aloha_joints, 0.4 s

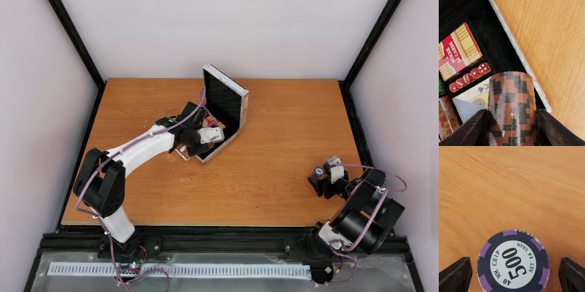R joints -42 77 22 -13 -52 -62, 249 -352 45, 70 43 -57, 51 -86 -2, 69. L joints -33 98 72 -36 3 43, 343 68 116, 37 -30 -88, -92 -28 -29, 39. Camera -178 1 952, 52 1 -85, 0 -100 -1
[-0.575, 1.702, 1.250, -0.626, 0.048, 0.747, 0.44, -0.734, 1.347, 0.383, -0.233, -0.902, -1.089, 0.77]

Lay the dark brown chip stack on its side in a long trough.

[-0.553, 1.839, 1.357, -0.347, 0.165, 0.412, 0.32, -0.734, 1.347, 0.383, -0.233, -0.902, -1.089, 0.78]
